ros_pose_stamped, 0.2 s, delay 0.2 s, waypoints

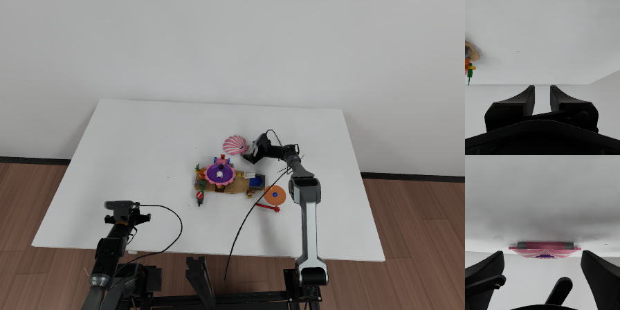R 590 -132 29, 46 70 -55, -84 54 -1, 91. L 217 314 175, 81 7 -59, -7 100 2, 18. Camera -156 -22 1053, 57 -2 -82, 1 -100 3
right_pose: {position: {x: 0.5903, y: -0.1316, z: 0.0295}, orientation: {x: -0.422, y: 0.771, z: 0.223, w: 0.421}}
right_gripper: {position: 0.0907}
left_pose: {position: {x: 0.2166, y: 0.3143, z: 0.1753}, orientation: {x: -0.025, y: 0.890, z: 0.027, w: 0.454}}
left_gripper: {position: 0.0178}

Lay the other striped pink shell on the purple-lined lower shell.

right_pose: {position: {x: 0.5912, y: -0.1222, z: 0.0232}, orientation: {x: -0.420, y: 0.770, z: 0.230, w: 0.422}}
right_gripper: {position: 0.0912}
left_pose: {position: {x: 0.2168, y: 0.3141, z: 0.1755}, orientation: {x: -0.032, y: 0.891, z: 0.025, w: 0.453}}
left_gripper: {position: 0.0183}
